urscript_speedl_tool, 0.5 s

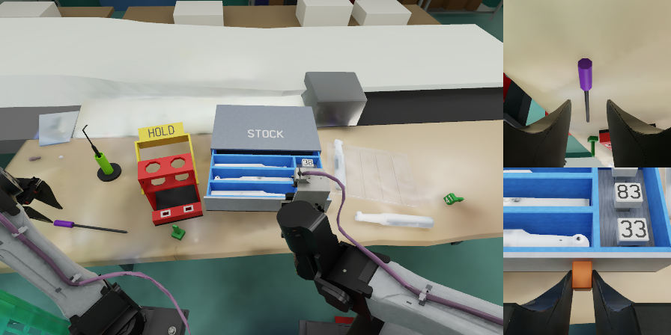R 109 519 306, 0 36 93, 100 0 0, 18. L -475 572 319, 12 99 -1, 13 -1 99, 35. Camera 628, 2 77 64, 100 -2 0

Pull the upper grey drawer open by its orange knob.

speedl(in_tool([-0.008, -0.001, -0.021, -0.01, 0.00, 0.01]), a=5) # right
rq_move(255) # right
speedl(in_tool([0.000, 0.000, 0.000, 0.00, 0.00, 0.00]), a=5) # left
rq_move(149) # left
